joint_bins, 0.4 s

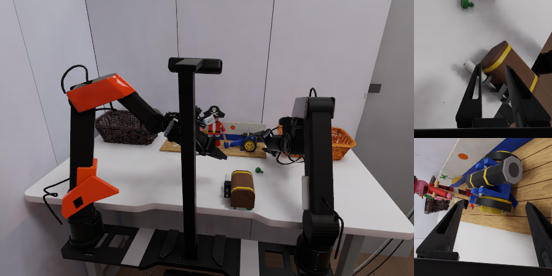R joints 6 118 -38 -59 30 49, 450 -194 64, 75 58 -33, 7 -56 -83, 75. L joints -63 99 -52 -14 -4 -28, 193 -60 119, 28 -77 -58, -65 -59 47, 27. Camera -556 -117 520, 90 13 -41, 14 -99 1

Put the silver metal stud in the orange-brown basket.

128 128 128 128 128 128 205 125 123 120 159 115 183 72
